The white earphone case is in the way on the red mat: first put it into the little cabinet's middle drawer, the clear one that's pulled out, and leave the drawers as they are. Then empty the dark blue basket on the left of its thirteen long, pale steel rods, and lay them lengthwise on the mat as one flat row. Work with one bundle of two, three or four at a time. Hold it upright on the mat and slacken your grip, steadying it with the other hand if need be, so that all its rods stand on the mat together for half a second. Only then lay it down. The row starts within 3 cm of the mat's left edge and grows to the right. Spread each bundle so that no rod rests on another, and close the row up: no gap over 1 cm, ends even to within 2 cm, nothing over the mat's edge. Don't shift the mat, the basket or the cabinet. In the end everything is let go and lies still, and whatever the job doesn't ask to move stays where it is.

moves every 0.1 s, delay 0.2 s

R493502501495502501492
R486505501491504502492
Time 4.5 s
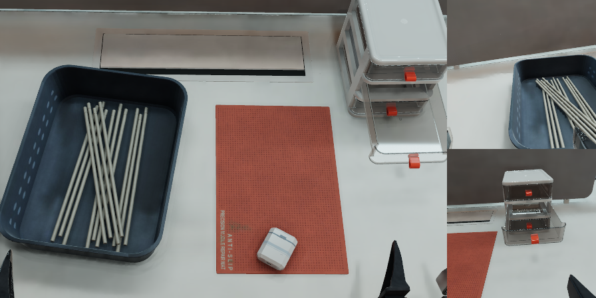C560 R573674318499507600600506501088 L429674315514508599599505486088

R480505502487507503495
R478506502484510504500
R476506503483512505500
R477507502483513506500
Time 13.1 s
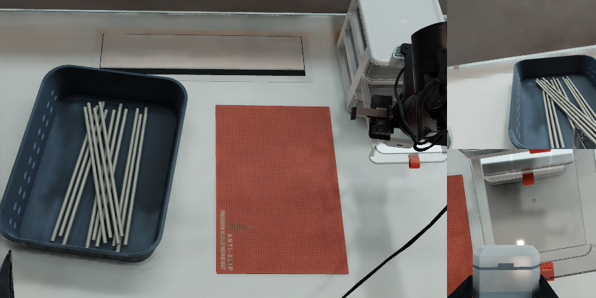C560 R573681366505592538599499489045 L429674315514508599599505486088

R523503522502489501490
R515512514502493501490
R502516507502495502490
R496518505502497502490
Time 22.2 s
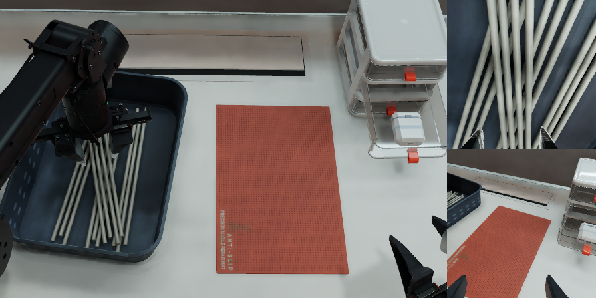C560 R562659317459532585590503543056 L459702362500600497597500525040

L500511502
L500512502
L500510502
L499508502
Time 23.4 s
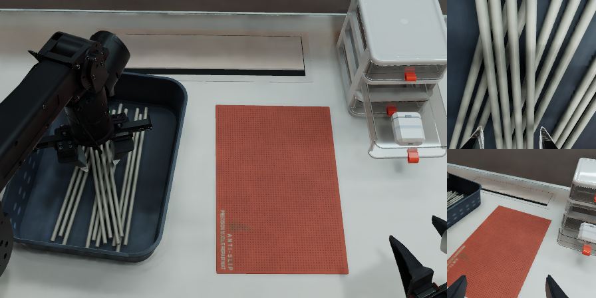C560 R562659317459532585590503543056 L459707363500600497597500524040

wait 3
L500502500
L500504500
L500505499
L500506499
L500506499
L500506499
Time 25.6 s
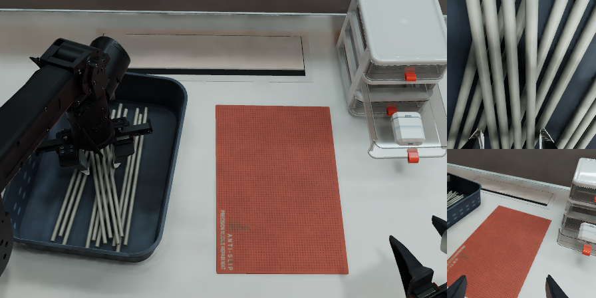C560 R562659317459532585590503543056 L459710363501600497597500524033

L500500499500500500476
L500500499500500500476
L500500499500500500476
hold
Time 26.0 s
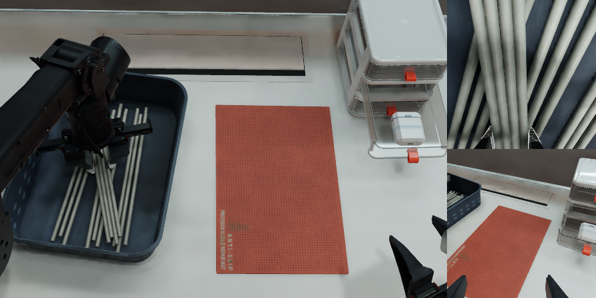C560 R562659317459532585590503543056 L459710363501600497597500524024

hold
hold
hold
L501487501503501501490
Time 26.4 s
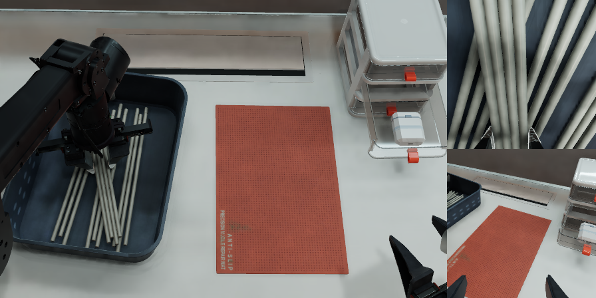C560 R562659317459532585590503543056 L459710363501600498597500524024

L502473502506502501490
L502461503510503502490
L505452505512504501490
L506451506513504501490
L504468504508503501490
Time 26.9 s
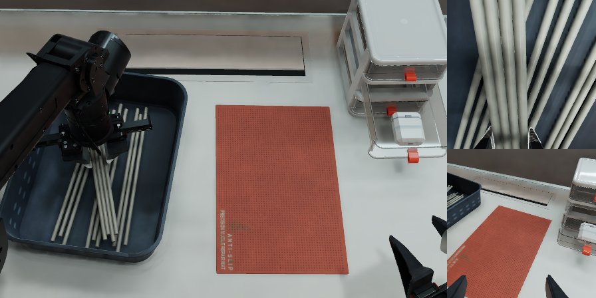C560 R562659317459532585590503543056 L459703363498600503597501522024

L503467503508503501490
L504461503510503501490
L504452504513504501490
L504462505511503500490
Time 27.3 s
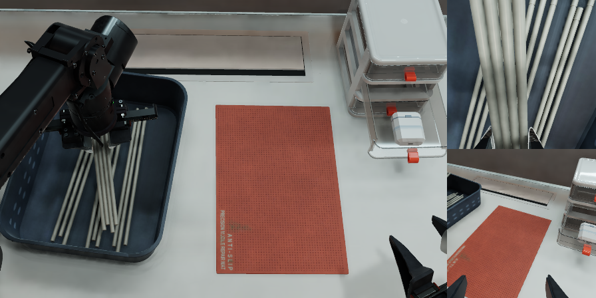C560 R562659317459532585590503543056 L461693363496599512598501518024

L508466503511504499490
L512464502512505499490
L513459503514506499490
L523462502517509496490
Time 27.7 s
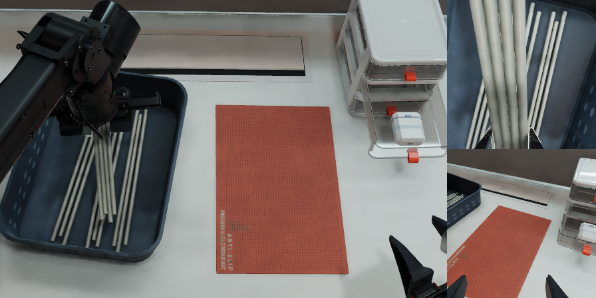C560 R562659317459532585590503543056 L463681363496597523599501514024

L531468501519511493490
L536472500520512492490
L539472500520513491490
L538472499520513490490
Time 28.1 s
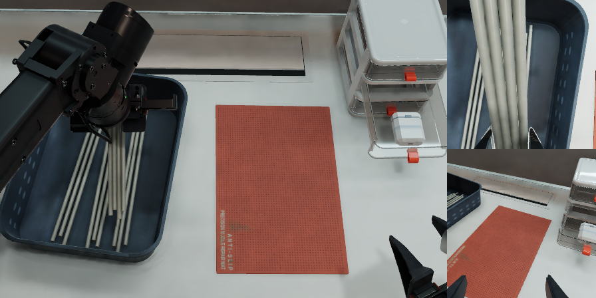C560 R562659317459532585590503543056 L471672361503593538600496502024

L537472498521513490490
L537471497521513489490
L537469497521513489490
L537469496521513488490
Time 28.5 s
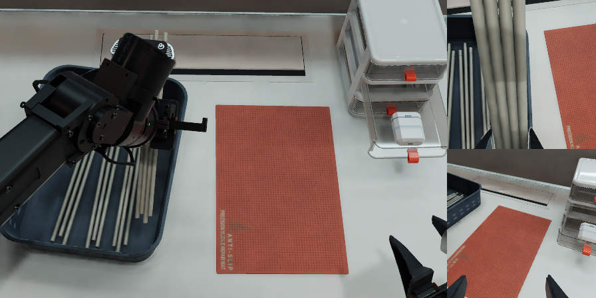C560 R562659317459532585590503543056 L483668358518583552598489484024

L537469494521514488490
L536468492521514488490
L535467492521514488490
L534467491521514487490
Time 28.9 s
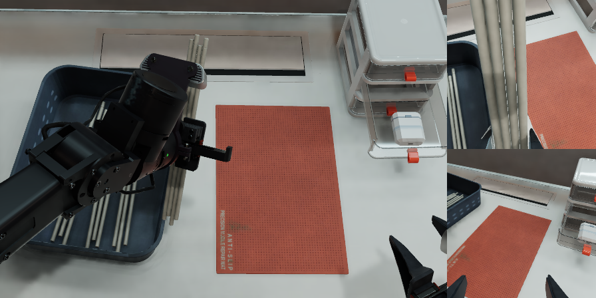C560 R562659317459532585590503543056 L494665353534570562593486465024

L533468490522514487490
R487502500504498501472 L532468488522514487490
R475504501507496502472 L531466487522514486490
R468503503510495503482 L530466487522514486490
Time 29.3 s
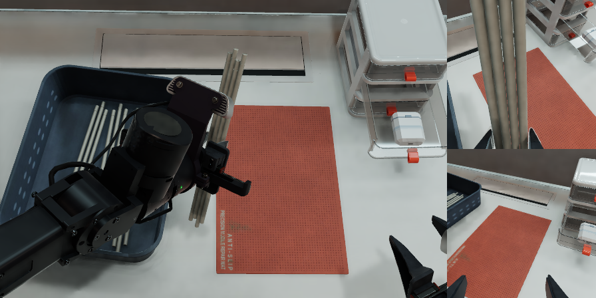C560 R561659317458532585590502544051 L504662347550555567584486448024

R468501505511497503500 L529466486522514486490
R466500505512497504500 L527467484521514486490
R467500506512497504500 L526467483521514486490
R467499506513497505500 L520479483522513484490
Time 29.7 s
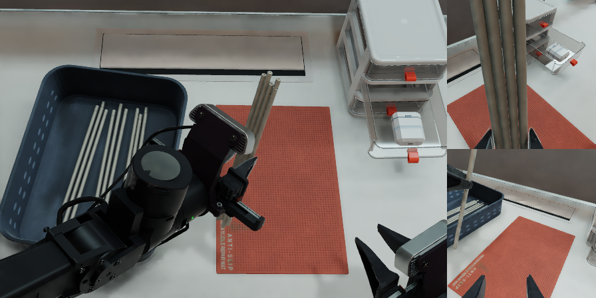C560 R547662317449522583585499553029 L513661342566537566573491432024

R467498506513497505500 L515491483522512483490
R474495508511498504500 L506505487518508484490
R482491510508500504500 L501504492515504485490
R487491510507501503500 L498497495513502486490
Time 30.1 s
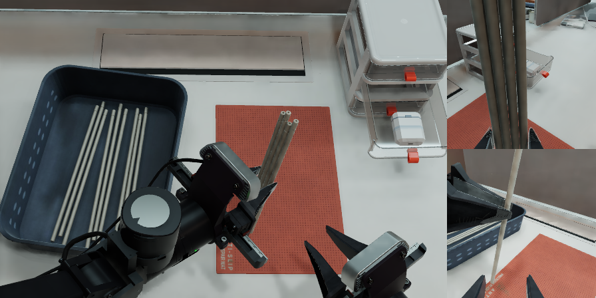C560 R533666318442511580581495559029 L519665335578518560561496421024

R489494508505501503500 L498492497511501487490
R495495505504501502500 L500485498509501489490
R497494506503501502500 L501485499508501491490
R496495507 L502487500507501492490
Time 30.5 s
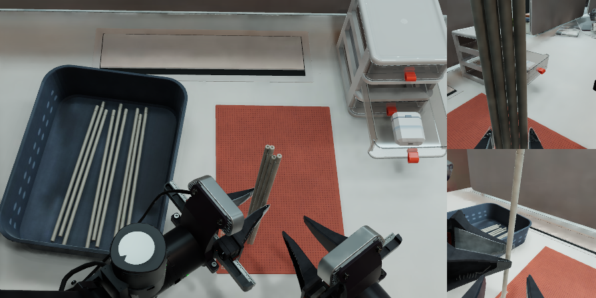C560 R528665321440505580580494560029 L517674332580507559560498420024

R495496508 L502491500506501493490
R497493507 L502490500505501494490
R498494507 L502487500505501494490
R497494506 L502487500506501493490
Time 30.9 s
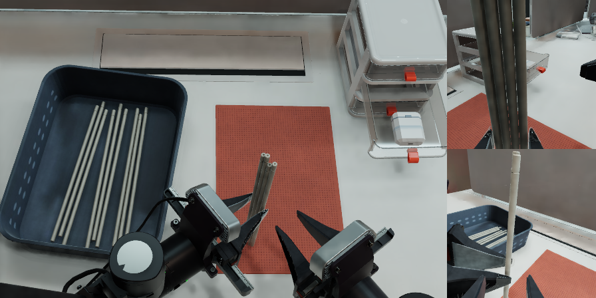C560 R526666323440504580580494560029 L517677332580505560560498420024

R497494506 L501488500506501493490
R498494506 L501488500505502494490
R499495505 L501488500504501495490
R500495503 L502488501504501496490
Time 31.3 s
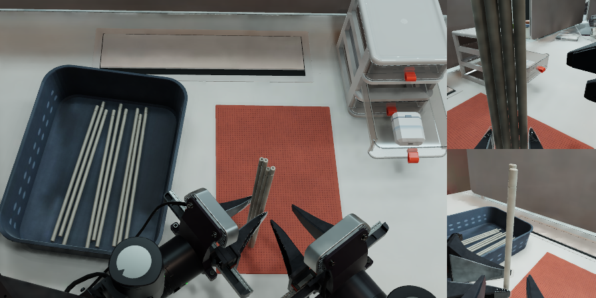C560 R524665325440504580580494560029 L517678332580502559560498420024

R501495502 L502488501504500496490
R501495501 L502488500503501496490
R501495501 L502488500503501496490
R501496501 L502488500503501496490
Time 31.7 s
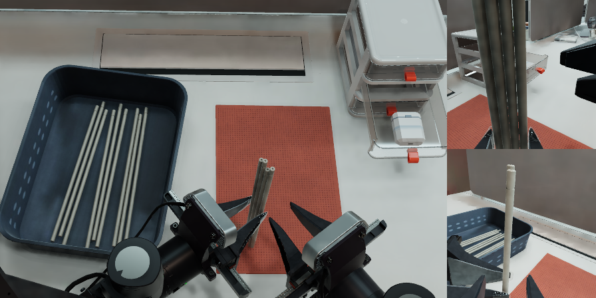C560 R524665325440504580580494560029 L517678332581501559559498419024

R500498501 L501489501503500496490
L501489500503500497490
L501491500502500498490
L501495500
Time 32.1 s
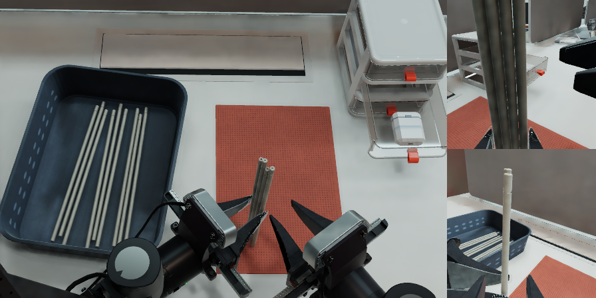C560 R524664326441502581581494559029 L517677332581500559559498419024

L500496500
L500497500
L500497500
hold
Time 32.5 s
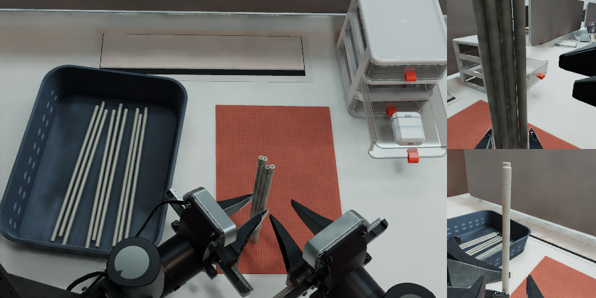C560 R524664326441502581581494559029 L518676332581498559559499419024

hold
hold
hold
R493500508500498500500 L500506500501500498490
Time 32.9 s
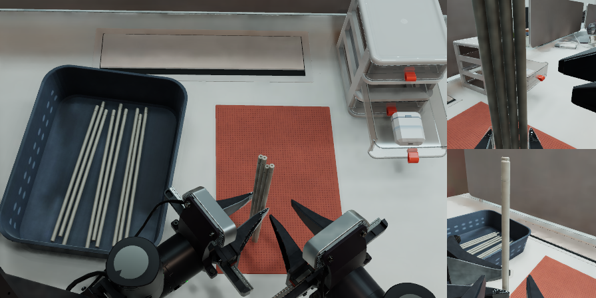C560 R524664326441502581581494559029 L517676332581498559559499419024

R487500515 L500510500502500497490
R486499513500497500500 L500510500502500498490
R489498510 L499506499
R490499509501497501500 L499502499
R491499508 L500503499
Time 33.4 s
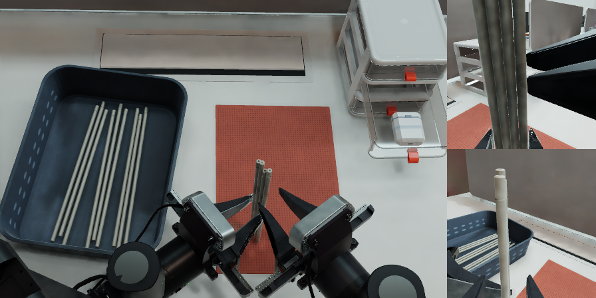C560 R520664330440503580580494560029 L518677333580494559559499419024

R491498506500497501500 L500505499
R493498505 L500505499
R494500505 L500504499
R494501505 L500502499
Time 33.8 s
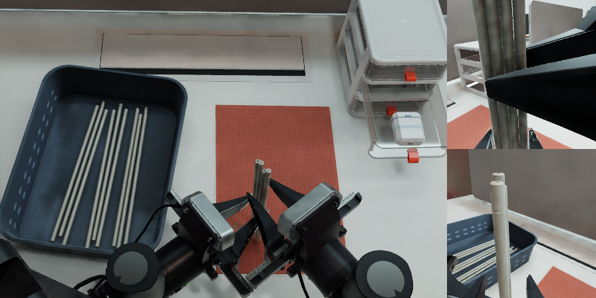C560 R517664333438502579578494562029 L518677332580494559559499419024

R496501503
R498500500500498500480
R499500499500499500480
R499500499500499500489
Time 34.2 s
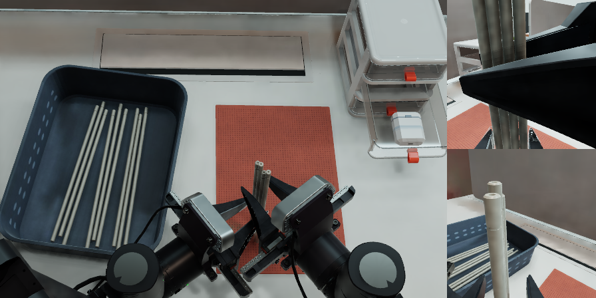C560 R515664335438503578578494562024 L518678332580494559559499419024

hold
hold
hold
hold
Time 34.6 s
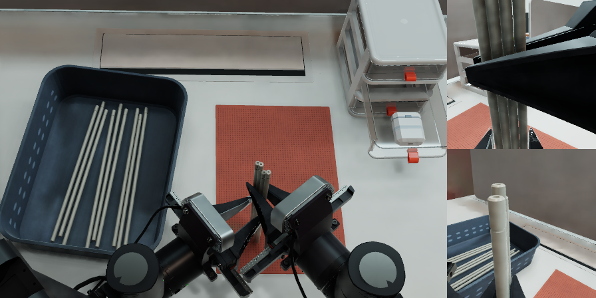C560 R515664335437503578578494563008 L518678332580494559559499419024

L500500500500500500514
L500500500500500500508
L500500500500500500506
L500505501
L500507501
L500506501
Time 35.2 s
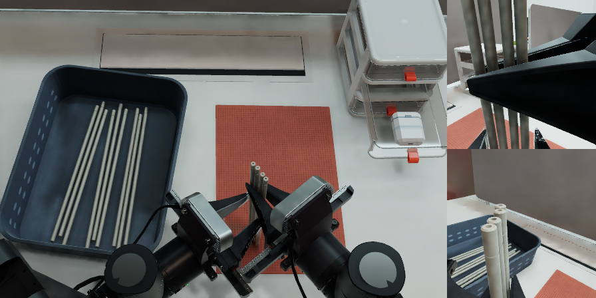C560 R515664335437503577577494563008 L518676332580492559559499419032

L500504500499500501494
L500503500499500501494
L500502500
hold
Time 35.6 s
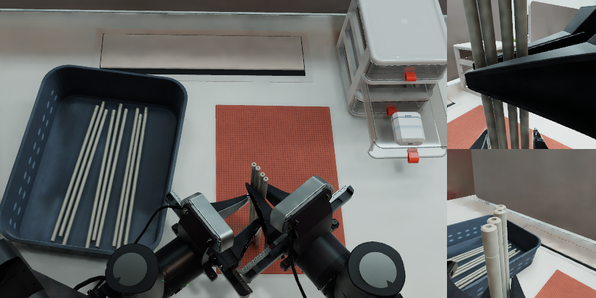C560 R515664335437503577577494563008 L518677332581493559559499419028

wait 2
L501500501
L503500502
L503500502
hold
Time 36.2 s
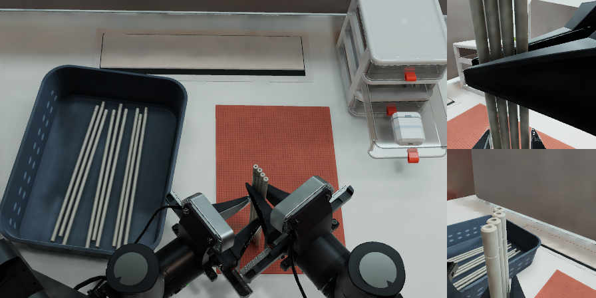C560 R515664335437503577577494563008 L518678332581494559559499419027

hold
hold
hold
L500500500500500500473
L500500500500500500473
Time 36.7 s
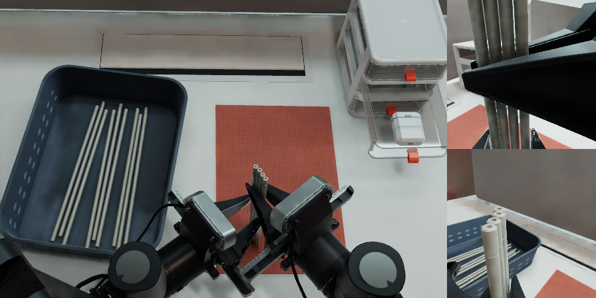C560 R515664335437503577577494563008 L518678333581494559559499419027

L499500500500500500477
L499500500500500500477
L500500500500500500477
R500500500500500500521
R500500500500500500521
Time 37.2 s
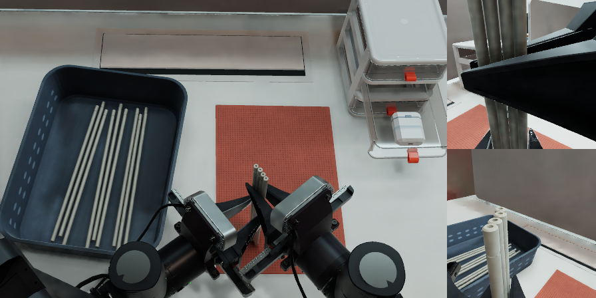C560 R515664335437503577577494563008 L518678333581494559559499419023

R500500500500500500513
hold
hold
hold
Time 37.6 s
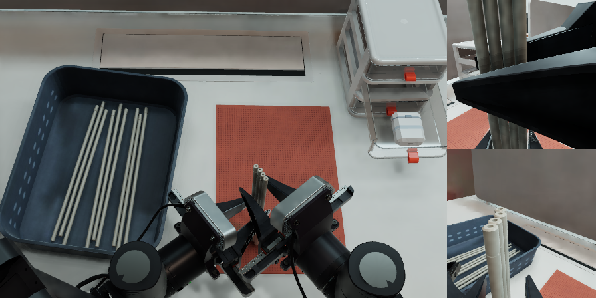C560 R515664335437503577577494563028 L518678333581494559559499419023

hold
R509498488 L500494501499500500490
R518495477 L501487501498499501490
R525495474498501499500 L502487505495496502490
R527498476496501498500 L502487508493494503490
R529501477494501498500 L503487510492493502490
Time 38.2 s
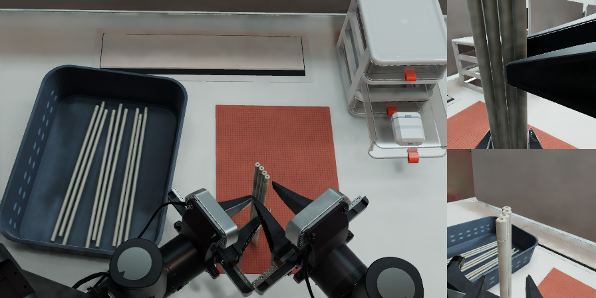C560 R520662330438501578578494562028 L518678333580498560560498420023

R518505485495500498500 L502487507495495500490
R520507490492502497500 L502488507495495500490
R528506492490504496500 L502487509494494501490
R536502492489506496500 L503485511492492502490
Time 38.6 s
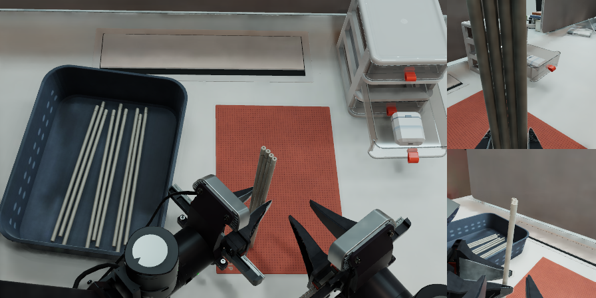C560 R530660323440504580580495560028 L519678336575510565566494425023

R523503494491503497500 L502486508495494501490
R523505493490503497500 L502489508494494501490
R529502492490504497500 L502489509493494501490
R535499492490506496500 L502488511492492501490
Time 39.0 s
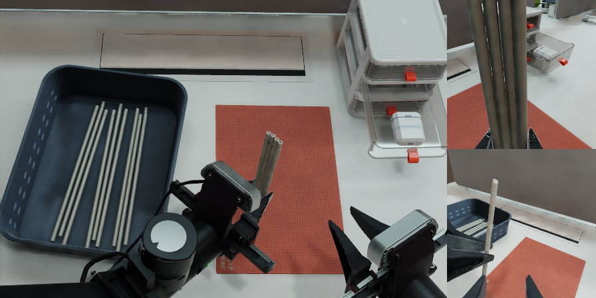C560 R542659321447514584584498554028 L519677338569521569572491431023

R521502493492502497500 L501487509495494500490
R521503492492502498500 L501491510494493501490
R528501491491503497500 L502493512492492502490
R527498492492504497500 L502492512492492502490
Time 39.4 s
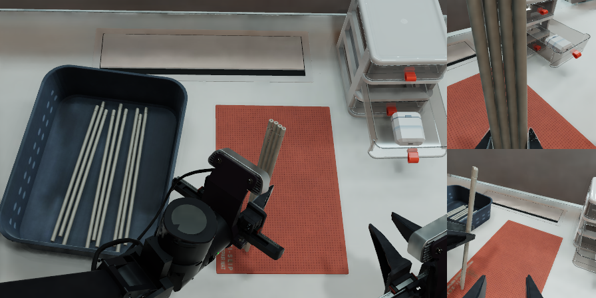C560 R554659319455524586589500546028 L519678341562533571577488438023

R511501494495500499500 L500499512490490504490
R500503497497497500500 L499503514487489505490
R497501498 L498505516485487506490
R498499499 L497507516485487507490
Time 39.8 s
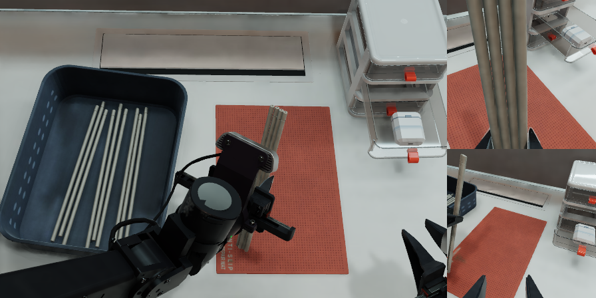C560 R562658317460532586591501541028 L520679345552546572584486448023

R498499499 L494509515485486507490
R498499499 L491511514484486508490
R498499500 L490511513484486508490
L490511512485486508490
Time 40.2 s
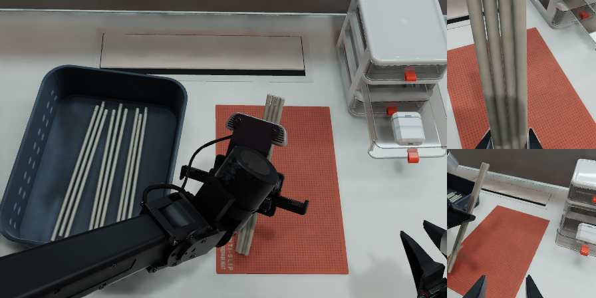C560 R562659317459532585590501543028 L520684349536565566592486464023

L488513511485486508490
L487513509485487508490
L489507506491491506490
L490505503492492505490
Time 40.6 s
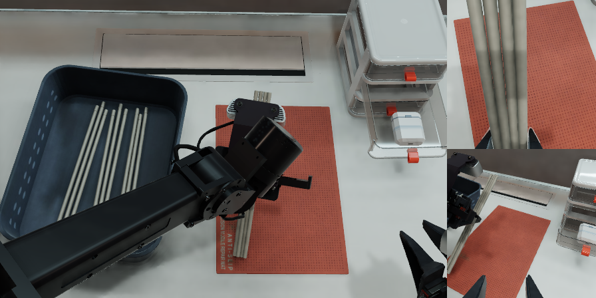C560 R562658317459533585590502543028 L517690354519581555598490481023

L492504504492492504490
L493504504492492504490
L492504502494494504490
L492502501495495503490
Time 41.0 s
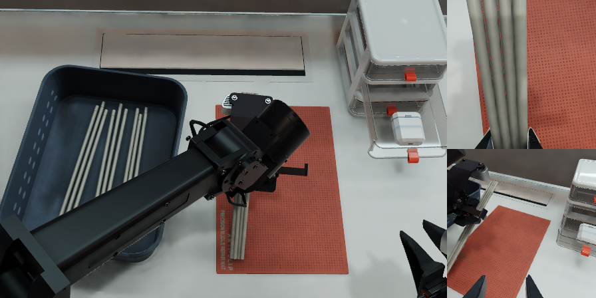C560 R562658317459533585590502543028 L515694355509588546599495491023

L493500501496495503490
L494501502495495503490
L493502501495495503490
L492502500495496503490
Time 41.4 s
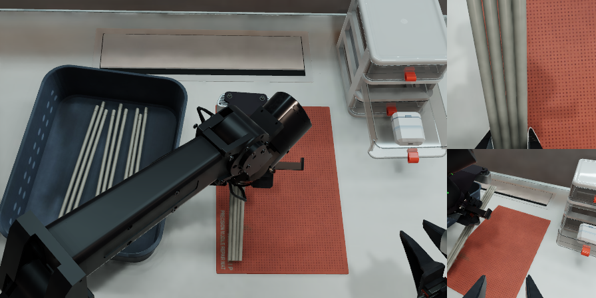C560 R562658317459533585590502543028 L513696356503592540600498498023

L493499500498497502490
L496496500
L498495501
L498494501
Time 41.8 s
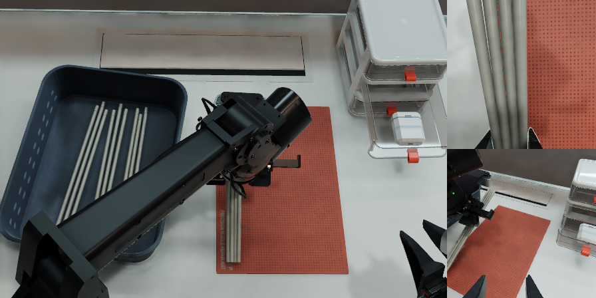C560 R562658317459533585590502543028 L511698356499594534600501501023

L498494501
L498494501
L498495501
L499495501
L499496501
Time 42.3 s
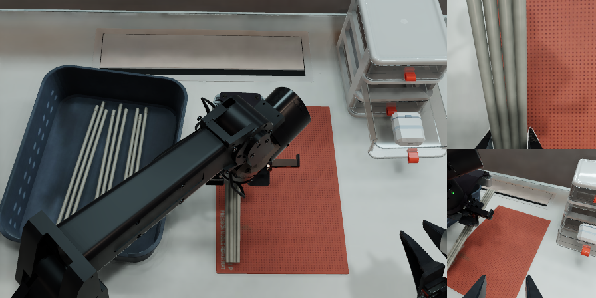C560 R562658317459533585590502543028 L511698356498594534600501502023

L499497501
hold
hold
hold
